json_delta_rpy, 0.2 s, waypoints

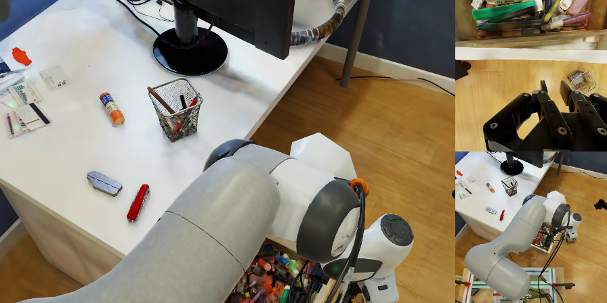R 414 -383 -275, 2 11 -99, 91 -41 -3, 27. Camera -94 -152 900, 62 6 -78, 10 -99 0

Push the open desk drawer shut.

{"arm": {"position": {"x": 10.7, "y": -0.9, "z": -16.8}, "rotation": {"roll": -1.1, "pitch": -1.5, "yaw": -1.3}, "grip": 0.29}}
